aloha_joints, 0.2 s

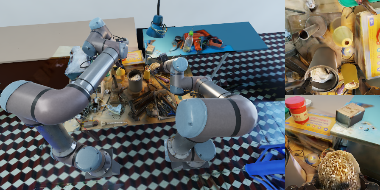R joints 85 -87 127 -166 -72 -203, 563 -128 187, 57 27 -78, 42 -91 0, 73. L joints 68 -76 88 -108 -111 77, 578 99 260, -5 -38 -93, 99 -16 2, 87. Camera -118 30 1006, 50 -3 -86, -8 -100 -1
[1.179, -1.334, 1.536, -1.883, -1.938, 1.338, 1.00, 1.491, -1.522, 2.220, -2.890, -1.251, -3.539, 0.84]

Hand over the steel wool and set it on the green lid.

[1.156, -1.325, 1.517, -1.855, -1.925, 1.369, 1.00, 1.487, -1.545, 2.193, -2.802, -1.181, -3.648, 0.59]
